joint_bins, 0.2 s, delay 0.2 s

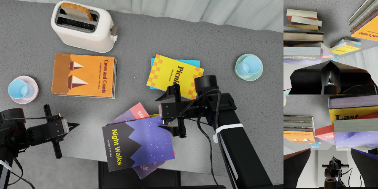R joints 6 108 72 -52 -49 -87, 323 -85 199, -9 76 -65, -100 -8 4, 83. L joints 18 93 52 -49 55 92, 285 197 202, 22 -78 -59, 96 28 -2, 0. Camera 310 -9 961, 10 -2 -99, -1 -100 2

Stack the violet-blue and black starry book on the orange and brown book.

111 121 117 106 132 94 255 105 90 104 139 122 96 0
